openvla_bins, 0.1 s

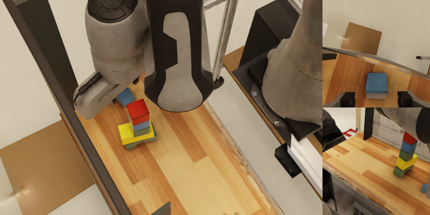R -74 -36 904, -3 38 92, 69 -66 30, 49. Camera 851, 0 -41 -91

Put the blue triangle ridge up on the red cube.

128 128 129 128 129 128 186
